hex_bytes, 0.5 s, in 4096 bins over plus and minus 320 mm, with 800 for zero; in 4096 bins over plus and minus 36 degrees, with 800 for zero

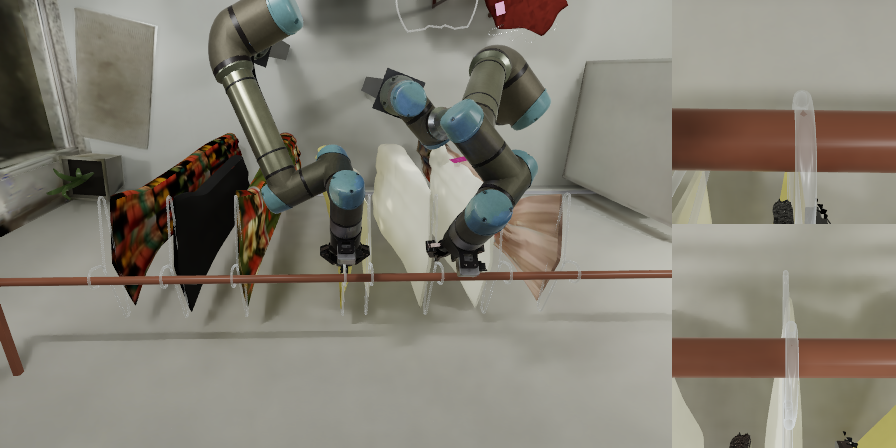R 298 909 -442, 0 74 -67, -100 0 0, 38. L 44 966 -500, 0 47 -88, -100 0 0, 7. Camera 2011, 2 93 -36, 100 -2 0

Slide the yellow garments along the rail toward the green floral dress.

8008008008008008009118178947FA8017F77FBFEF
